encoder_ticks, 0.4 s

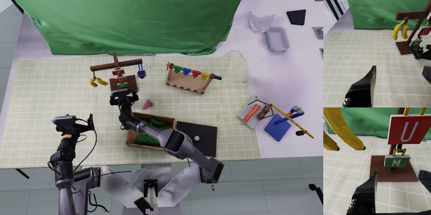R joints 57 137 -103 -80 36 101, 421 138 76, 84 16 -51, 18 -98 0, 87. L joints 13 43 -27 -28 25 34, 255 314 191, 82 0 -57, 0 -100 0, 96. Camera 22 1 1045, 30 -7 -95, -4 -100 6
2699,3605,876,1138,2461,3200,87,2199,2539,1742,1728,2329,2438,96

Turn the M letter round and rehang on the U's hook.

2688,3629,849,1142,2460,3188,74,2199,2539,1742,1728,2329,2438,96
